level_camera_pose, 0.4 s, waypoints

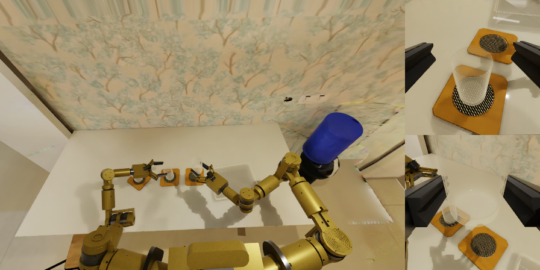R -53 958 514, -64 29 71, 74 0 67, 62. L -290 1127 596, 81 48 34, 39 -1 -92, 87. Camera 1281, -2 78 62, 100 2 0
R487740378436529571574500567062 L428782399581548534539499408087

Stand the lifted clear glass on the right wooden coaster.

R487740378436529571574500567052 L453755395588543521524496403088
